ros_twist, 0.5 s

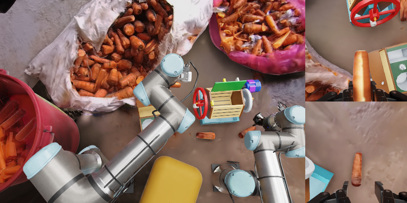R 255 -447 151, -7 0 -100, -84 -53 6, 50. L 454 35 304, 11 0 -99, -99 9 -11, 32. Camera 136 112 1256, 24 -1 -97, -2 -100 1

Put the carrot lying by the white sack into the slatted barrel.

right_twist: {linear: {x: 0.000, y: 0.000, z: -0.018}, angular: {x: 0.00, y: -0.03, z: -0.03}}
right_gripper: {position: 0.050}
left_twist: {linear: {x: -0.053, y: -0.263, z: -0.014}, angular: {x: 0.00, y: -0.06, z: 0.13}}
left_gripper: {position: 0.000}
